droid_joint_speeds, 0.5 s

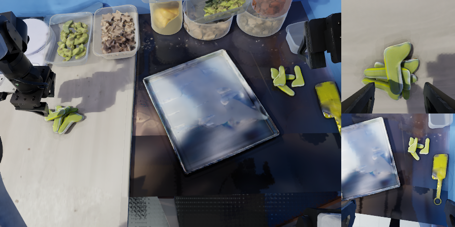R joints -13 74 90 -80 -7 -10, 271 -291 302, 46 2 -89, -1 -100 -3, 90. L joints 4 124 98 -65 0 -73, 408 278 64, -2 0 -100, 98 -22 -1, 50. Camera -3 -3 688, 47 -3 -88, -15 -99 -5

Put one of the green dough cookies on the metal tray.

[0.00, 0.00, 0.00, 0.00, 0.00, 0.00, 0.00, 0.05, 0.06, -0.09, 0.16, 0.00, 0.10, 0.45]
